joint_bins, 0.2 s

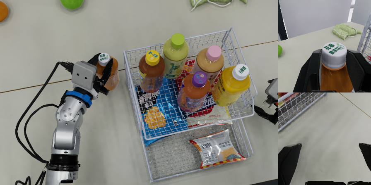R joints -27 -54 -6 43 7 0 63, 316 -343 62, 66 34 -67, 60 -77 21, 82. L joints -56 33 -19 24 -39 16 -22, 458 64 189, 78 -61 -11, -62 -79 1, 29. Camera 90 60 942, 33 -7 -94, -22 -98 0

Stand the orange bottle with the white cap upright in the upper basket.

128 128 128 128 128 128 128 255 126 145 134 103 114 152 129 0
